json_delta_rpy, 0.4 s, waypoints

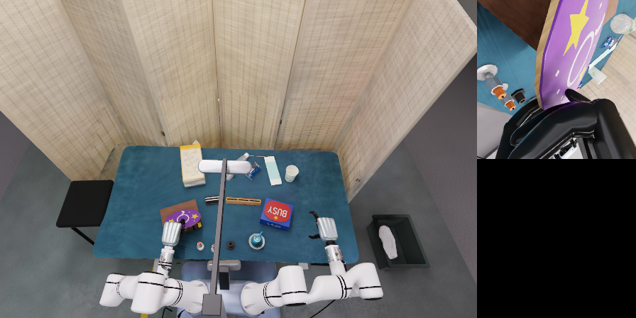R 324 -408 184, 36 66 -66, 89 -4 45, 102, tips -31 75 136, -38 162 138, -43 79 93, -54 79 74, -68 84 61. L 330 215 135, 45 -66 -60, 78 -4 63, 10, tips 25 101 108, 53 115 133, 49 78 87, 63 78 74, 72 83 55. Camera -123 -33 1402, 56 -2 -83, 0 -100 2

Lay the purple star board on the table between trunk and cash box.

{"right": {"grip": 0.99}, "left": {"position": {"x": 10.4, "y": -26.4, "z": 16.2}, "rotation": {"roll": 2.6, "pitch": -4.2, "yaw": -24.6}, "grip": 0.00, "index": {"index_x": 0.1, "index_y": 0.8, "index_z": 0.3}}}
